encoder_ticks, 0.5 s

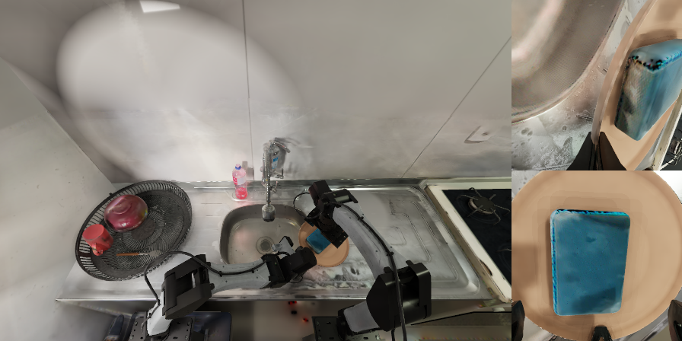R joints 14 89 77 -75 9 63, 279 -268 278, 9 -14 -99, -76 -65 2, 95. L joints -72 122 85 -7 -16 -105, 216 -207 200, 47 -57 -67, 43 -52 74, 3. Camera -59 -40 1013, 66 3 -75, 0 -100 -3
2209,3061,2927,1193,2154,2767,95,1228,3438,3010,1968,1864,854,3

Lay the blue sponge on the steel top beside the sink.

2187,3034,2782,1367,2129,2770,95,1228,3438,3011,1968,1864,854,0
